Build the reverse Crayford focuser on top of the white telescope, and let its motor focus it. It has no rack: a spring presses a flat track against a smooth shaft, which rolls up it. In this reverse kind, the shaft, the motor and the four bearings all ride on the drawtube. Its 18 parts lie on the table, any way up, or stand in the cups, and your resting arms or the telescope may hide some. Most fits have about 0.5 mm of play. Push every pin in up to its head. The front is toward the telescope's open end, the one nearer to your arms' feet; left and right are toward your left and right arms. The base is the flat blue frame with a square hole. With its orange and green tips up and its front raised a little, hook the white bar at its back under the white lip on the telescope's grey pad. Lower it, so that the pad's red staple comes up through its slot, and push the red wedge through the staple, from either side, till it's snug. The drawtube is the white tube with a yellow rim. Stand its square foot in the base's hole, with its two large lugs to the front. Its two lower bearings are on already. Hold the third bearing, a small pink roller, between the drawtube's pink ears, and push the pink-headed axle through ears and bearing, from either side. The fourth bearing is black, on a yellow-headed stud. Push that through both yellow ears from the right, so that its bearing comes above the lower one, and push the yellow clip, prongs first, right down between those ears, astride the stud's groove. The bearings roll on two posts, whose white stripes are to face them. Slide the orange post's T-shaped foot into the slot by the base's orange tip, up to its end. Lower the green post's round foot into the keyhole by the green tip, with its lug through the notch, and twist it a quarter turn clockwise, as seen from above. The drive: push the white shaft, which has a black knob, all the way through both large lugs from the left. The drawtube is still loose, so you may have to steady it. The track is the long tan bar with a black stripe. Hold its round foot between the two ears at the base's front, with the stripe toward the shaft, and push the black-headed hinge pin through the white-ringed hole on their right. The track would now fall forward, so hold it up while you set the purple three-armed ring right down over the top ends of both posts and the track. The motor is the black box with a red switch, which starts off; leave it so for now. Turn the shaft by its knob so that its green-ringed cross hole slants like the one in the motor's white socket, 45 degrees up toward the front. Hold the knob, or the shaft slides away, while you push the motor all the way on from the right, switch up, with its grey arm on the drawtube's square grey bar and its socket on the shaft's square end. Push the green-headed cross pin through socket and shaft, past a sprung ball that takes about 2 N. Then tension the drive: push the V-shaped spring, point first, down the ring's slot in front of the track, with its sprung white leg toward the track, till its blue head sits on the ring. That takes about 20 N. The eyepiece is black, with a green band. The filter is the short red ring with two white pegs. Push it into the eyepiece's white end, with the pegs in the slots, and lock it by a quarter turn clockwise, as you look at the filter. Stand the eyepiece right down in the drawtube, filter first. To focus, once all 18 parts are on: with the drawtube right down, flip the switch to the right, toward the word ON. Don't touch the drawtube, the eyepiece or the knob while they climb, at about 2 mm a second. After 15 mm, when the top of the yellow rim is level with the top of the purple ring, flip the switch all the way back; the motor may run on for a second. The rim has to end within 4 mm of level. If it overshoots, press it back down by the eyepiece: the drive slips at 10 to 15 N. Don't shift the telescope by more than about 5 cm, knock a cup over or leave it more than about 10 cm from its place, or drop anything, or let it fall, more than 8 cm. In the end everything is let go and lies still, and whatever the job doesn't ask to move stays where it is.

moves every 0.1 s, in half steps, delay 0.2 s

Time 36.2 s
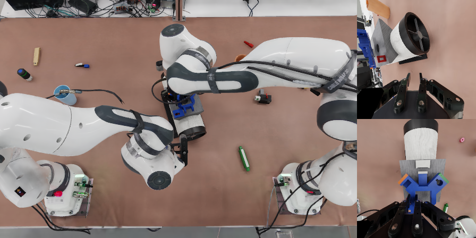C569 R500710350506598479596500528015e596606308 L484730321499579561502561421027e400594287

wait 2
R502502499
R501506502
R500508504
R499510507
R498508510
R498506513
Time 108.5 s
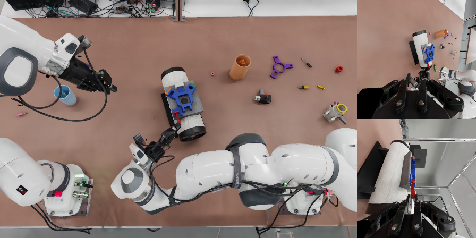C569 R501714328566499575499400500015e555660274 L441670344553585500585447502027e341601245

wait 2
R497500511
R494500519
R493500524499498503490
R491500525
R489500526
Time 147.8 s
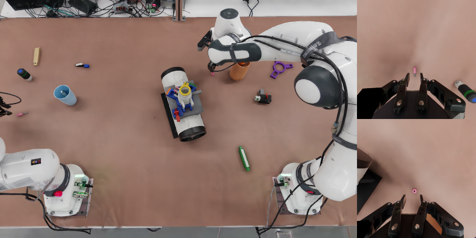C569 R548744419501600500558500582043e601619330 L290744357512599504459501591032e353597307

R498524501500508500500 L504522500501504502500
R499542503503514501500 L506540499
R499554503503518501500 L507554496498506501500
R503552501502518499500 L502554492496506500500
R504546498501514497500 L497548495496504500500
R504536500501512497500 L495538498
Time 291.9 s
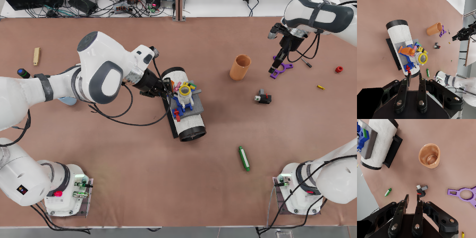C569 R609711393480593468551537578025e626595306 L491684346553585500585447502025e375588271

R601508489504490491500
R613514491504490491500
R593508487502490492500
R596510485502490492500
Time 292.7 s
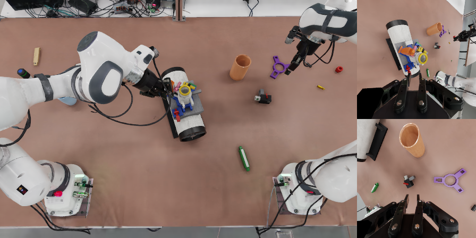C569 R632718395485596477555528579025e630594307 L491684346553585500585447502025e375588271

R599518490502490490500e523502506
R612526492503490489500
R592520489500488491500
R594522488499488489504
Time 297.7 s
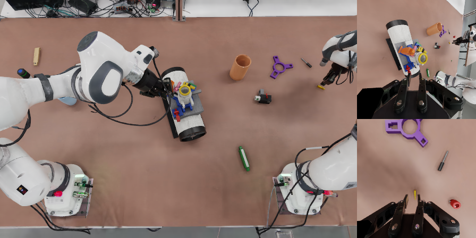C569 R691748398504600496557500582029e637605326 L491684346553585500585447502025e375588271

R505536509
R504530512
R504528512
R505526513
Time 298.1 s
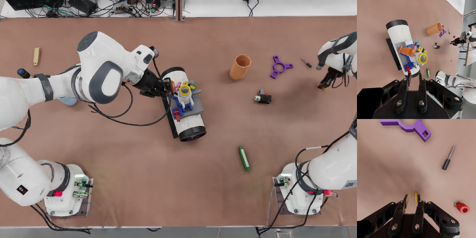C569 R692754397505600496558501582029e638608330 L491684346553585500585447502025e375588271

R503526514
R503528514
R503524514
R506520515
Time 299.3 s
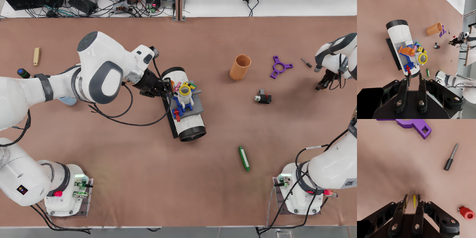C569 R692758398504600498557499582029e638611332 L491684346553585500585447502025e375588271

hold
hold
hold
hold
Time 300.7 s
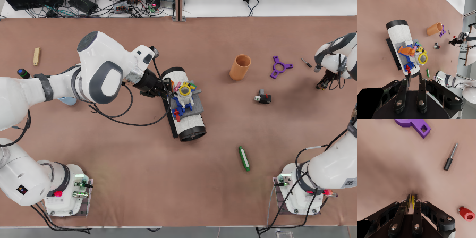C569 R692759399504600498557499582010e638611333 L491684346553585500585447502025e375588271

R497498499498500501494
R497498499498500501494
hold
hold
hold
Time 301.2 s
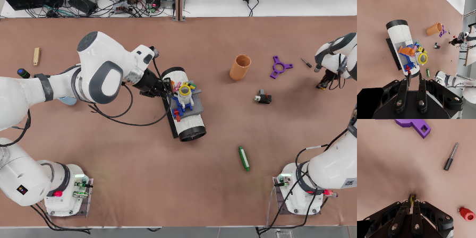C569 R692759399504600498557500582007e638611333 L491684346553585500585447502025e375588271

hold
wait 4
R499464498499498503494
R496432497498496505494
R484388495495488516494
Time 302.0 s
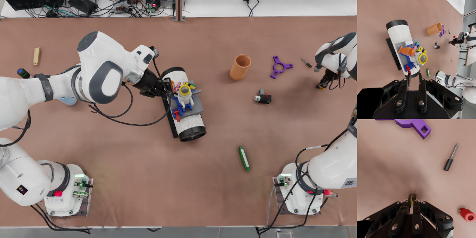C569 R692758399503600497557500582007e638611333 L491684346553585500585447502025e375588271

R472356495494482526494
R449344493493476533494
R434344492495472537494
R419360489494470535494
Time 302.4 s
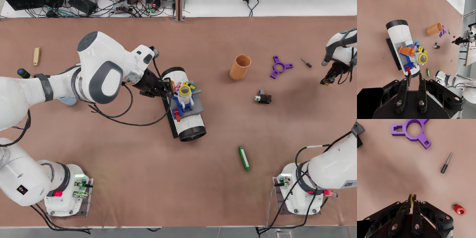C569 R690744398494600494552509585007e640605325 L491684346553585500585447502025e375588271

R411376486493470533494
R400394488492470532494
R392404490494470531494
R382414491493470529494
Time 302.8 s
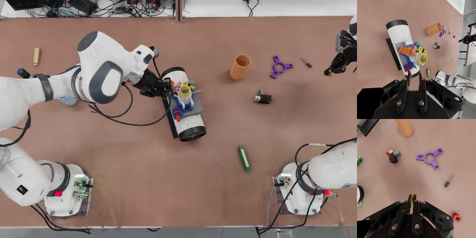C569 R675718396473595487535522591007e642597312 L491684346553585500585447502025e375588271

R374420493493472529494
R380434496496478527494
R390446502497482524494
R397456503499484523494
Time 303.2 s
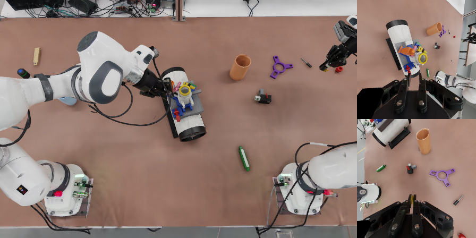C569 R658704393462590477518531593007e642595307 L491684346553585500585447502025e375588271

R423472505501488518494
R422474508501490518494
R417474506499490519494
R404468504499488519494
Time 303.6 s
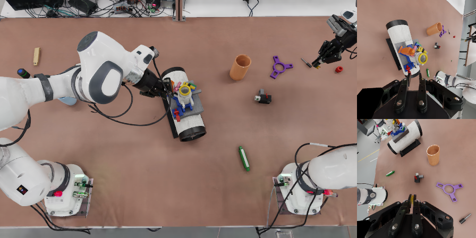C569 R647698391457586473509534594007e641594305 L491684346553585500585447502025e375588271

R420476507500490516494
R415476507500490516494
R412474504499490519494
R402472503500488521494
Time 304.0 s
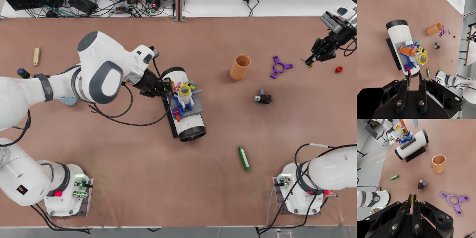C569 R635693390452582468500537593007e639594304 L491684346553585500585447502025e375588271

R419478505500490516494
R416480504500490516494
R411478503498490517494
R399476502499490519494
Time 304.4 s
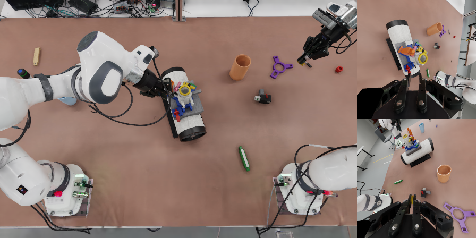C569 R624688388448577464492538592007e638593304 L491684346553585500585447502025e375588271

R417482506500492516494
R414484505500492516494
R409482503499492519494
R399480502497490520494
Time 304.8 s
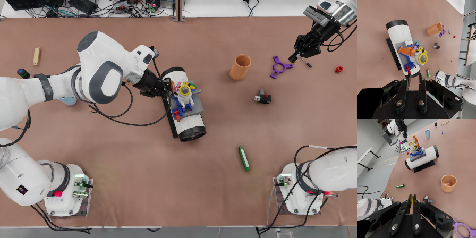C569 R613684387445573459484539591007e637593304 L491684346553585500585447502025e375588271

R416488504498492517494
R414490505498490517494
R410492505498490517494
R398490505497490520494
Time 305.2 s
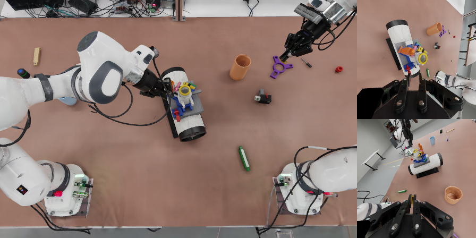C569 R601680385441568455477539589007e635593304 L491684346553585500585447502025e375588271

R414498510497492515494
R412500509495490516494
R407502509493490517494
R396502510494488519494
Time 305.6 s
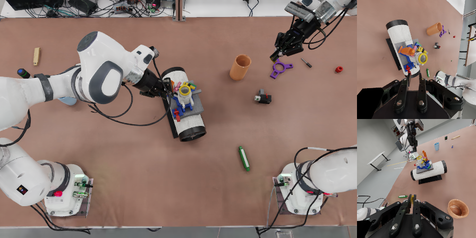C569 R591677383439563452470538588007e634594305 L491684346553585500585447502025e375588271

R415508514495490516494
R411510511495490516494
R406508512494490519494
R396506508493488522494
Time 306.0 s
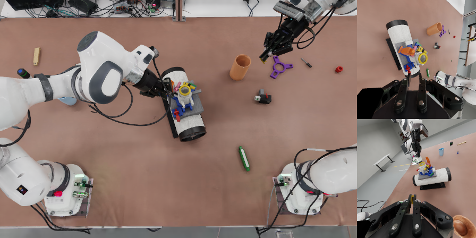C569 R578674381438557446461537584007e631595307 L491684346553585500585447502025e375588271

R411508511495490516494
R408512511495490516494
R404512511494488519494e476530553
R393510508493488522494e474532557
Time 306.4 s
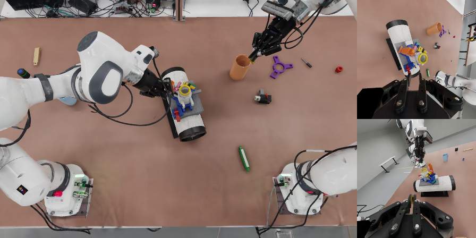C569 R568672380437552442454536582007e629596310 L491684346553585500585447502025e375588271

R413512511494490519494
R413514511493490522494
R411514511492490523494
R398514509491488525494
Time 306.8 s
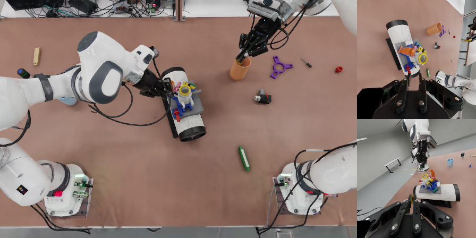C569 R555671377438546437446533578007e626598314 L491684346553585500585447502025e375588271

R413516511493490520494
R409522508493488522494
R404524506492488523494
R393524503491486525494
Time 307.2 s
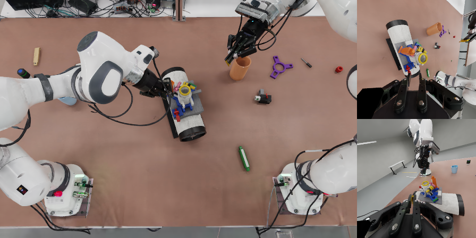C569 R543671376438538431438530573007e622602319 L491684346553585500585447502025e375588271

R408526506492488523494
R404532504490486524494
R402534503489484526494
R393538499489482531494
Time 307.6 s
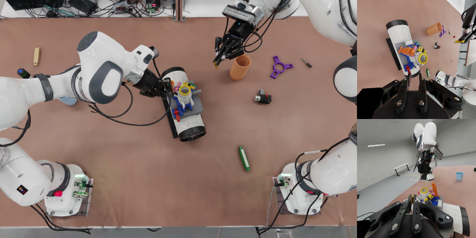C569 R533671374440531427431525568007e618606324 L491684346553585500585447502025e375588271

R389548496488480533494
R395556495488478533494
R408556497487480532494
R424556502488482529494
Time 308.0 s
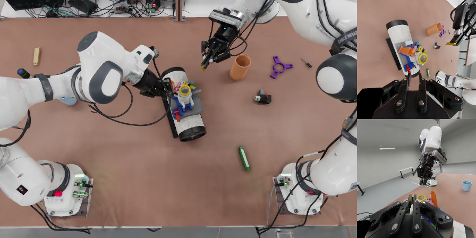C569 R521673371444521420421518559007e613615332 L491684346553585500585447502025e375588271

R439554505489486526494
R449548507490490524494
R455540506492492518494
R462536505492494515494
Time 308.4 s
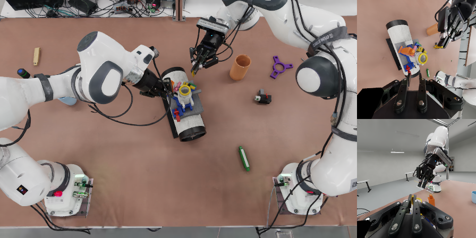C569 R513679369451511413414510550007e608626339 L491684346553585500585447502025e375588271

R462534502494496514494
R464534501494496514494
R465536498494496514494
R465538498493496513494
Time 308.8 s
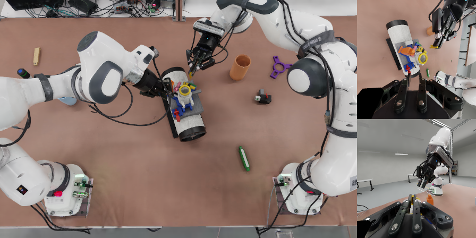C569 R511682369454507411411505546007e605633343 L491684346553585500585447502025e375588271

R465538498492496511494
R469534501493498508494
R471530502495500507494
R474526503494502506494
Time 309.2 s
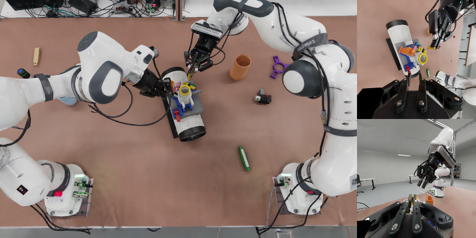C569 R510683368457504410410502543007e604637344 L491684346553585500585447502025e375588271

R476524502496502505494
R479522500496502505494
R484518500
R489510501
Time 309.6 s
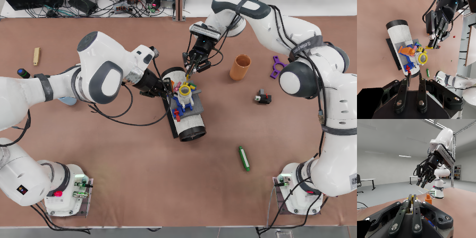C569 R508685368457502410410500543007e603641345 L491684346553585500585447502025e375588271

R495502503
R499496503
R501494502
R500496500
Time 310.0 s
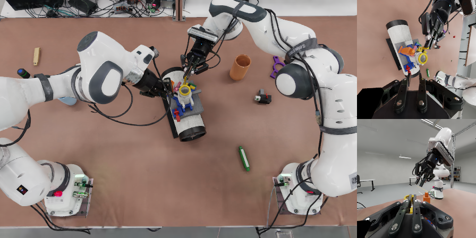C569 R506688368457500410410499543007e602644346 L491684346553585500585447502025e375588271

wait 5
R503498496
R503500496
R503502496
R503504496499502498494
R504506498
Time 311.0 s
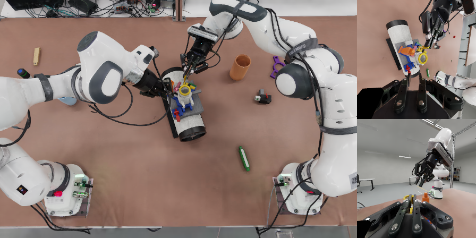C569 R506687369457500410410499543007e602644346 L491684346553585500585447502025e375588271

R505508497
R505506497499502498494
R506508499
R506508499502504499494
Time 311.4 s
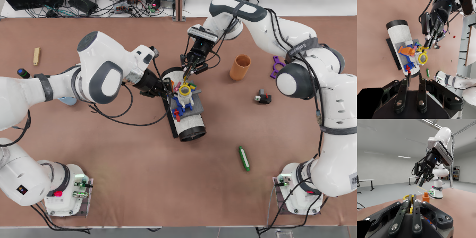C569 R506688368456500410410500544007e602643346 L491684346553585500585447502025e375588271

R507506501
R506506499
R506504499
R506504499
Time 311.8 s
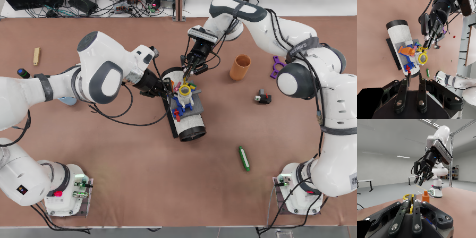C569 R506689368455501411411502545007e602642345 L491684346553585500585447502025e375588271

R507504501
R507504501
R505504502
R505502502
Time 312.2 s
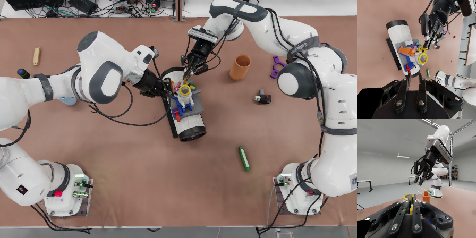C569 R506689368455501411411502545007e602641345 L491684346553585500585447502025e375588271

R504502500
R504500500
hold
hold
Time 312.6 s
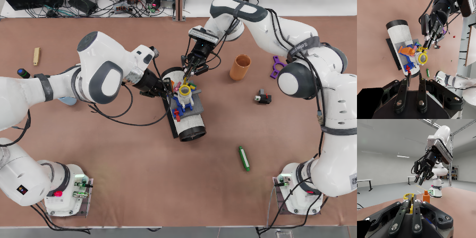C569 R506689368454501411411501546007e602641345 L491684346553585500585447502025e375588271

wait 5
R500502500
hold
R502504499
hold
R502504499
R503504501
R503504501
hold
hold
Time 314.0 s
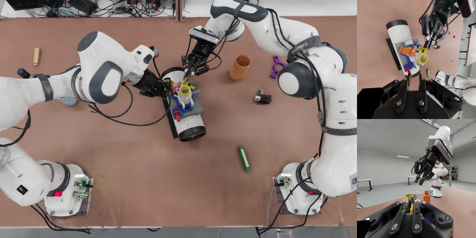C569 R507689368454501411411500546007e602641345 L491684346553585500585447502025e375588271

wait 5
R500504500
R500506500
R500506500
R498508501
R498508501
R498508501
R498510501
R498510501
R498512501
R496512502
R496512502
R496512502
R496512502
R496512502
R496512502
R496512502
R496512502
R496512502
R496512502
R496512502
R496512502
R496512502
R496510502
R496510502
R496508502
R495508503
R495506503
R495506503501502497494
R495504503
R493504504
R495504503
R495504503
R495506503
R495506503
R495506503
R494506501
R494506501
R496506500
R496506500
R496506500
R496506500
R496506500
R496506500
R496506500
R496506500
R496506500
R496506500
R496506500
R496506500
R496506500
R496504500
R494504501499500498494
R495504503
R495504503
R495504503497498499494
R493504504
R493502504
R495502503
R495502503496498497494
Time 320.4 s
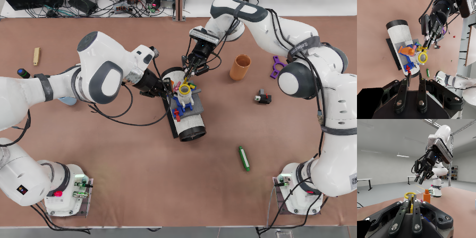C569 R507690368454502411411500546007e602641345 L491684346553585500585447502025e375588271

R495502503495498496494
R493500504495498496494
R493502504495498496494
R495502503
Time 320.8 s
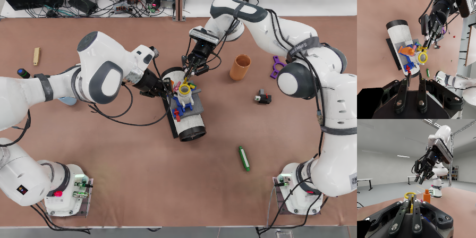C569 R507690369455501411411500545007e602642346 L491684346553585500585447502025e375588271

R495502503
R495504503
R494504501
R494504501
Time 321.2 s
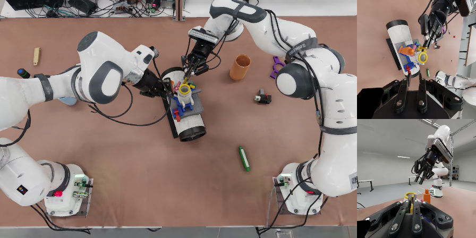C569 R507690369456500410410502544007e602643346 L491684346553585500585447502025e375588271

R494504501
R494504501
R494504501
R494504501
R494504501
R494504501
R494504501
R494504501
R494504501
R494504501
R494504501
R494504501
R494504501
R496502500
R496500500
R498498501
R498496501
R500494500
R500492500
R500492500
R499490498502500499494
R499490498
R500490496
R500490496
R500488496504500500494
R499488494
R499488494
R499488494
R499488494
R499488494
R501488493
R503488494
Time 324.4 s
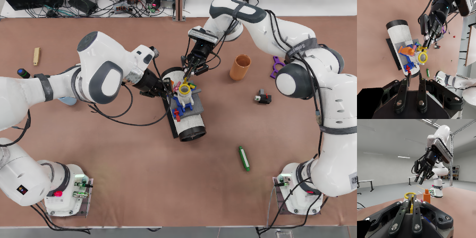C569 R506690369456501410410502544007e602643346 L491684346553585500585447502025e375588271

R504490495
R505494497
R505498497
hold
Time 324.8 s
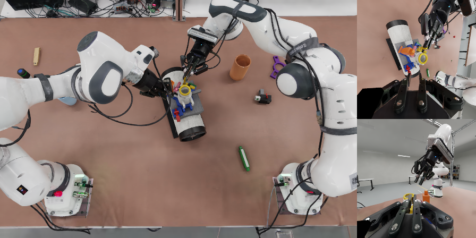C569 R506689368456502410410501544007e602642345 L491684346553585500585447502025e375588271

hold
hold
hold
hold
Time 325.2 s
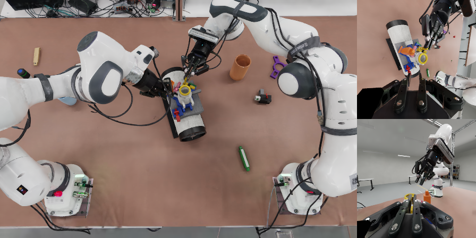C569 R507689367456502410410501544007e602641345 L491684346553585500585447502025e375588271

R499498503
R499498503
R499498503
R499498503
R499498503
R497498504
R497498504
R496498505
R496500505501498502494
R496500505
R495502503
R495504503
R496506500
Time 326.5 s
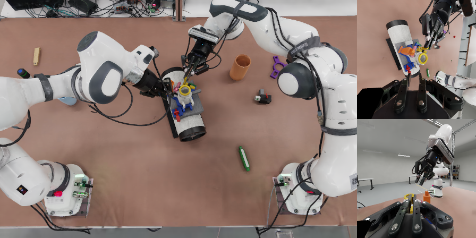C569 R507689368456503410410500544007e602641345 L491684346553585500585447502025e375588271

R496508500
R497506499
R500504500
hold
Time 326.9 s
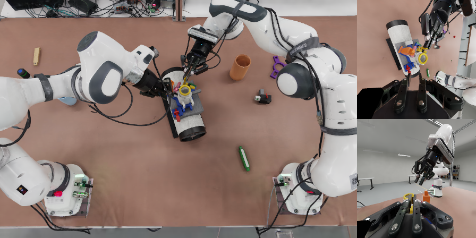C569 R506689368456503410410500544007e602642345 L491684346553585500585447502025e375588271

R503498501
R503498501
hold
hold
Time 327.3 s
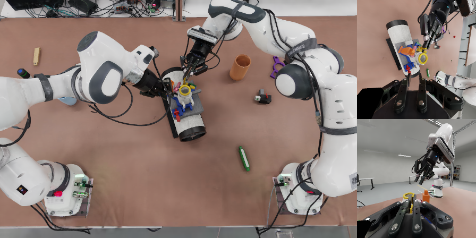C569 R506690368457502410410499543007e601643346 L491684346553585500585447502025e375588271

hold
hold
hold
hold
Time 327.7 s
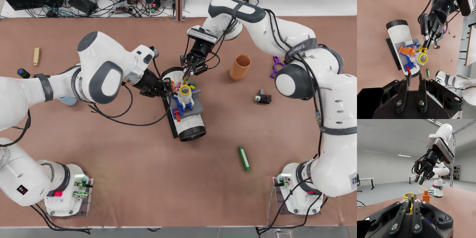C569 R506690368457502410410500543007e601643346 L491684346553585500585447502025e375588271

hold
hold
hold
R502500499
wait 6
R501500497
hold
R503500496
hold
hold
hold
hold
hold
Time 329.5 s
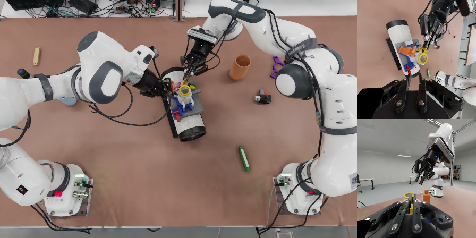C569 R506690368457502410410501543007e601643346 L491684346553585500585447502025e375588271

hold
hold
hold
hold
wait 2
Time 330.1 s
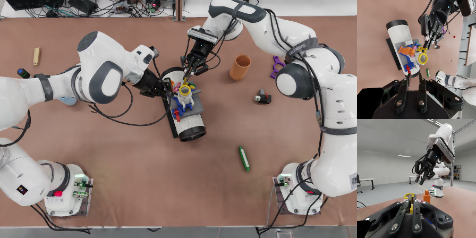C569 R506689368457502410410501543007e602643346 L491684346553585500585447502025e375588271

hold
hold
hold
hold
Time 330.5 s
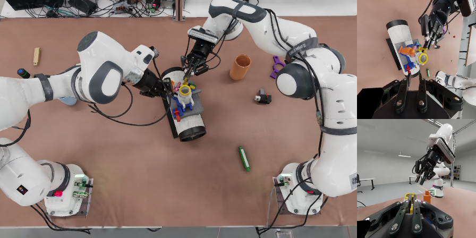C569 R506689368457502410410500543007e602643346 L491684346553585500585447502025e375588271

R498504501
R498506501
R498506501
R498508501
R498508501
R498510501
R498510501
R498512501
R498510501
R498510501
